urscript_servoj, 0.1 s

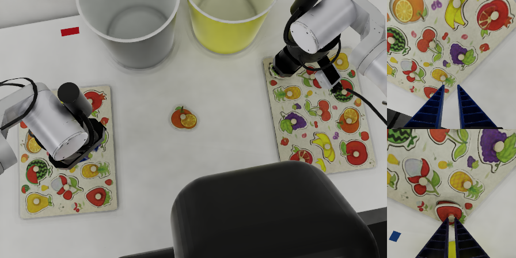R joints -52 -47 46 -72 -65 75 86, 436 -251 41, 0 4 -100, -54 84 3, 11. L joints -61 66 -73 -108 74 70 -1, 316 220 75, 0 0 -100, 52 -85 0, 24. Camera 104 31 1112, 21 -4 -98, -20 -98 0
servoj([-0.9031, -0.8200, 0.8018, -1.2543, -1.1287, 1.3087, 1.5079]) # right
rq_move(227) # right
servoj([-1.0658, 1.1502, -1.2771, -1.8807, 1.2903, 1.2147, -0.0219]) # left
rq_move(195) # left

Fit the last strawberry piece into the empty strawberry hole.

servoj([-0.8935, -0.8075, 0.8024, -1.2736, -1.0774, 1.3093, 1.6781]) # right
rq_move(255) # right
servoj([-1.0599, 1.1652, -1.2692, -1.9024, 1.2902, 1.2173, -0.0879]) # left
rq_move(194) # left
